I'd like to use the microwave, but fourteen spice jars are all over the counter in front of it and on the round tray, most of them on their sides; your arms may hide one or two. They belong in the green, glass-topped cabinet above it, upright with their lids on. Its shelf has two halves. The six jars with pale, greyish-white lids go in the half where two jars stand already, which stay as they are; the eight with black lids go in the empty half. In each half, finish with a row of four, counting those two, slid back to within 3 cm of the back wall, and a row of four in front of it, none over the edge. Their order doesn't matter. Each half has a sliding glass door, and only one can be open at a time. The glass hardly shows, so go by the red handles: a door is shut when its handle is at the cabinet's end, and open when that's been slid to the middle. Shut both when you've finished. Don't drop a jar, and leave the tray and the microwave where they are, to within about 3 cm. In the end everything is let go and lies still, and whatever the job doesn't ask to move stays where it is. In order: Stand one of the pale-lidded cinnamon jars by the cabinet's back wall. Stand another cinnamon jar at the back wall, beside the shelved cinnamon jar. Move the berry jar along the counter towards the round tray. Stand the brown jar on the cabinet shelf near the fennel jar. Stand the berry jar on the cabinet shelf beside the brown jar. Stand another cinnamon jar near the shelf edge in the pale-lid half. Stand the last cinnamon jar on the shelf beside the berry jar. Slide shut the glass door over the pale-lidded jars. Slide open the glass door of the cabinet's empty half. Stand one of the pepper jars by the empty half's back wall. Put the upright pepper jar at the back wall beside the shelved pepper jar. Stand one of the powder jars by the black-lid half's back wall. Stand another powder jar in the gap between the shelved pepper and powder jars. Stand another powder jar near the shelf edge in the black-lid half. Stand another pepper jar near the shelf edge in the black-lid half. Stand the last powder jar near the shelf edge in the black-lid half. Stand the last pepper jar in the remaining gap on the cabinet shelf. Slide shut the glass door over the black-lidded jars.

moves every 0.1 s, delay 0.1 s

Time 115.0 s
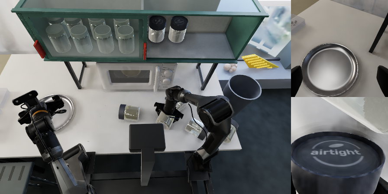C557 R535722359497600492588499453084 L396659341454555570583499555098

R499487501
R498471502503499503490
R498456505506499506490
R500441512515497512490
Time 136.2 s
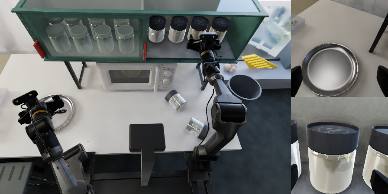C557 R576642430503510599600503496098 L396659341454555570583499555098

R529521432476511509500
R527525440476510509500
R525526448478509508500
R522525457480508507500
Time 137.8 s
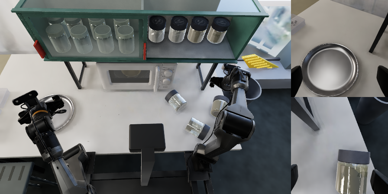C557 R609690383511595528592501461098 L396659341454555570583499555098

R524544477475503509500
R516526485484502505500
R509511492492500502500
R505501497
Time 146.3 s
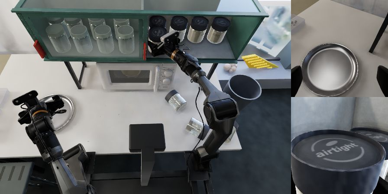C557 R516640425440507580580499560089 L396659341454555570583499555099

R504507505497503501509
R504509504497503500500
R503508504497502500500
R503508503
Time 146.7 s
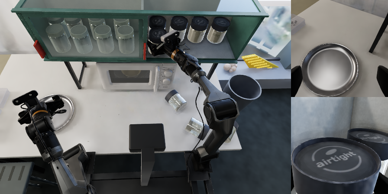C557 R517639426441507581581500559098 L396659341454555570583499555099

R501507502
R500506502
R500506501
R500505501
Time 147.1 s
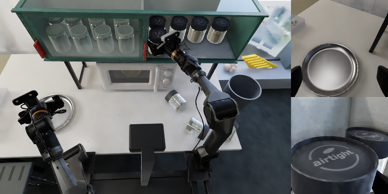C557 R517640426442508581581501558098 L396659341454555570583499555099

R500504500
R500503500
hold
hold
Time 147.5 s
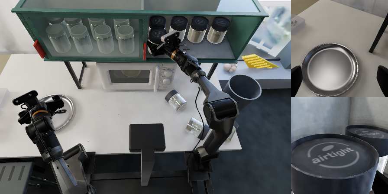C557 R517641426442508581581501558098 L396659341454555570583499555099

hold
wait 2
R507499490
R514499479
R524497466501501499500
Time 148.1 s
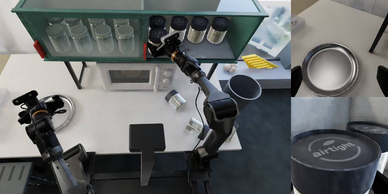C557 R518644424442511580581502559098 L396659341454555570583499555099

R531492458503503499500
R539501453503510493500
R544513451502516487500
R549526452499520481500
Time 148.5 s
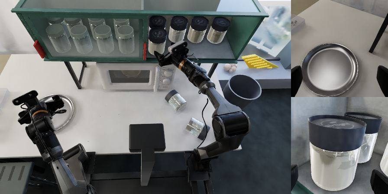C557 R529646409449514585585496552098 L396659341454555570583499555099

R551534454496522477500
R549539453491519475500
R547541452487516474500
R543537457485513478500
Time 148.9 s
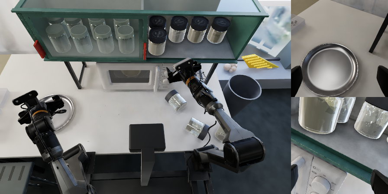C557 R546659394476532592590474533098 L396659341454555570583499555099

R530528467486506483500
R528532463482503484500
R530537456478500483500
R536543448474499482500
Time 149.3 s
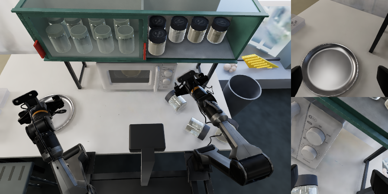C557 R557671381490553584585461535098 L396659341454555570583499555099

R534545445472495483500
R530545444471492485500
R526542443470489487500
R524541443470487489500
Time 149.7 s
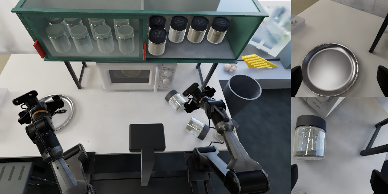C557 R569686363498579561574460554098 L396659341454555570583499555099

R521537444471486493500
R518534447473486496500
R513527455478488500500
R509522462481490502500
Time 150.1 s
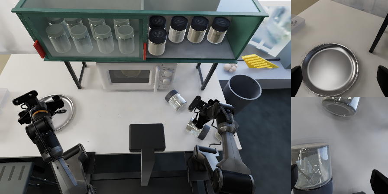C557 R577696345499594534562474574098 L396659341454555570583499555099

R506516471486492503500
R504513477489493503500
R501508486493496503500
R498504493496498502500
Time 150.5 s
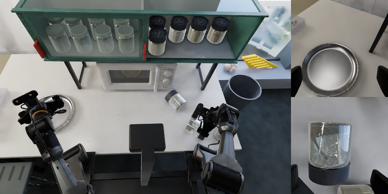C557 R580700337496598521557485581098 L396659341454555570583499555099

R497502497
R497502499
R498501499
R498501499
R498501499
hold
R500511503495500504500
R501521506490500506500
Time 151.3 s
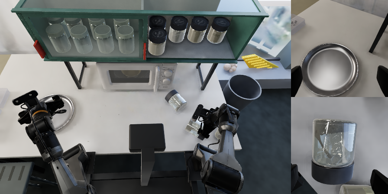C557 R580701337494598518557489581098 L396659341454555570583499555099

R499530505491500504500
R498533505496501501500
R497534505
R498533507
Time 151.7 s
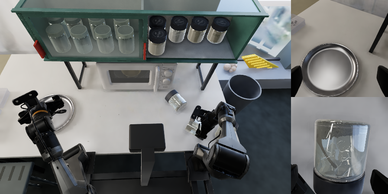C557 R578712337489599507558500582098 L396659341454555570583499555099

R499528507
R500523507
R500517505
R500512505
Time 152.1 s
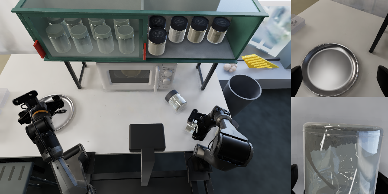C557 R578721338489599507559500581098 L396659341454555570583499555099

R500507505
R501503504
R501501503
R501500503
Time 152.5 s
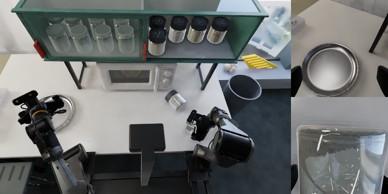C557 R577723338489599507559500581098 L396659341454555570583499555099

R501500502
R501500502501499499460
R501500502501499499460
R500500501500499500460
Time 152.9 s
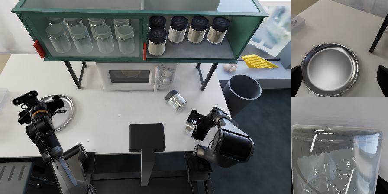C557 R578723339490599508559499581084 L396659341454555570583499555099

R500500500500499500460
R500493500500499500460
R500486501
R499471507503506501490
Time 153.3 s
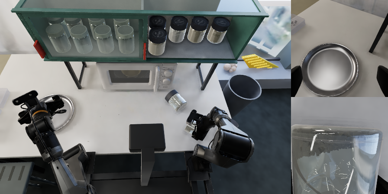C557 R577722338489599508558500581084 L396659341454555570583499555099

R498459513507512501490
R495455521512521503490
R493456525515527505490
R491459528517531509490
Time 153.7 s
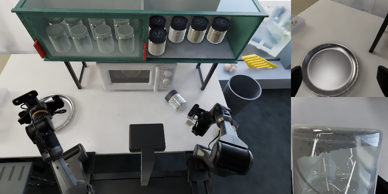C557 R576711343489598519571494570084 L396659341454555570583499555099

R489459530518532512490
R489460530518532514490
R490459531519531516490
R491459531519531518490
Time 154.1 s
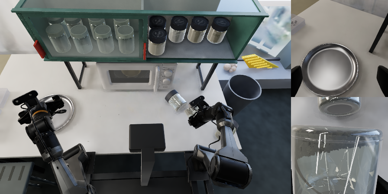C557 R571701351486592537591498540084 L396659341454555570583499555099

R491458531519530519490
R491457531518529521490
R492456530517529522490
R492456529516528524490
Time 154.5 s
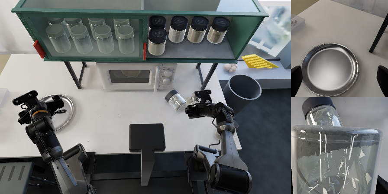C557 R567691360482581555598515510084 L396659341454555570583499555099

R493456528516527526490
R493456527515526527490
R493455526514524528490
R493454525513523529490
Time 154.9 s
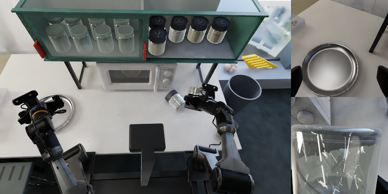C557 R564681367478570568589543485084 L396659341454555570583499555099

R494454524513523530490
R494455523512522531490
R495455523511521532490
R496456522510519532490
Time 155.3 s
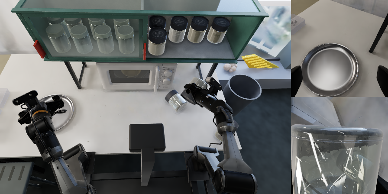C557 R561671374475556579564571470084 L396659341454555570583499555099

R496457521509518533490
R496459520508518534490
R496460520507517534490
R497460520506516535490
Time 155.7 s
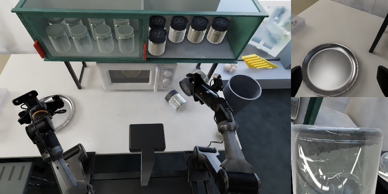C557 R558660380473543586527589464084 L396659341454555570583499555099

R497461520506515535490
R497462519505514535490
R497461518504514535490
R498462518504513536490
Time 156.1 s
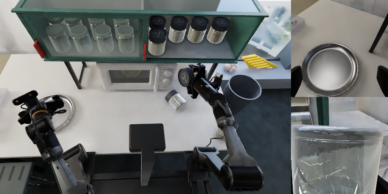C557 R557653386472532590485592463084 L396659341454555570583499555099

R498463518503512536490
R500472513503509525490
R501479507503505513490
R503485503504503505490
